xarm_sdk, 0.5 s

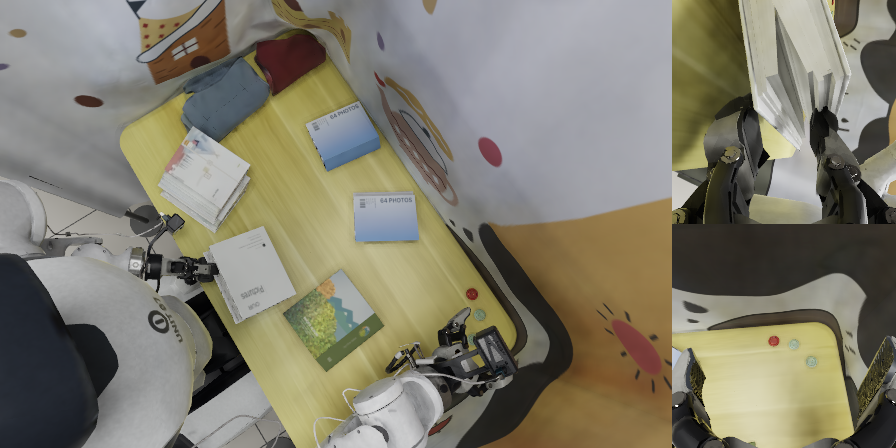R 530 -308 302, 88 -7 -47, -8 -100 0, 120. L 142 106 77, 76 -53 -38, 31 -21 93, 34. Camera 348 -95 1086, 9 13 -99, 84 -54 0
right.set_servo_cartesian([530.0, -308.4, 302.5, -179.6, -61.8, -5.2])
right.set_gripper_position(850)
left.set_servo_cartesian([141.5, 106.4, 77.1, 112.1, 0.1, 55.3])
left.set_gripper_position(238)

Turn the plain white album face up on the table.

right.set_servo_cartesian([529.9, -308.6, 302.5, -179.7, -61.8, -5.2])
left.set_servo_cartesian([126.0, 115.2, 44.8, 122.9, -0.1, 55.1])
left.set_gripper_position(240)
